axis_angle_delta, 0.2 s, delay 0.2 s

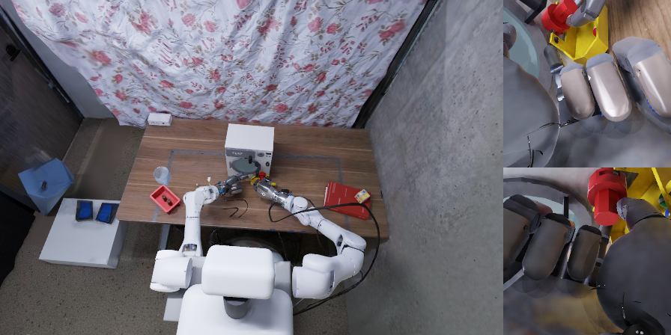R 586 -57 61, 95 9 -30, -2 -94 -33, 11, tips -56 -152 228, -61 -178 229, -25 -141 141, -5 -144 132, 11 -151 128. L 581 30 112, 35 -92 18, 9 -16 -98, 32, tips -71 143 216, -72 187 220, -35 149 126, -21 153 116, -2 162 108. Camera -126 -21 1383, 52 2 -86, 7 -100 2

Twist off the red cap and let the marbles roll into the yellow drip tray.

right position: 0.1 0.2 0.4; rotation: 1.00 -0.08 0.03 6.4; gripper: 0.8; thumb: 0.0 0.0 0.0; index: 0.2 0.4 -0.2
left position: 0.0 0.0 0.0; gripper: 3.4; thumb: 0.0 0.0 0.0; index: 0.0 -0.1 0.0; middle: 0.0 0.0 0.0
